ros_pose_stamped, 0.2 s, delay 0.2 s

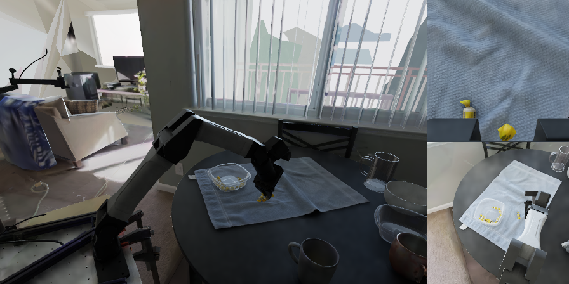R 545 -69 72, 57 13 -81, 23 -97 1, 11. Camera 7 -527 587, 50 77 -40, 84 -54 0
pose: {position: {x: 0.5447, y: -0.0686, z: 0.0721}, orientation: {x: -0.944, y: -0.113, z: -0.308, w: 0.030}}
gripper: {position: 0.0114}

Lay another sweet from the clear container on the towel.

pose: {position: {x: 0.5490, y: -0.0671, z: 0.0442}, orientation: {x: -0.941, y: -0.129, z: -0.310, w: 0.040}}
gripper: {position: 0.0078}
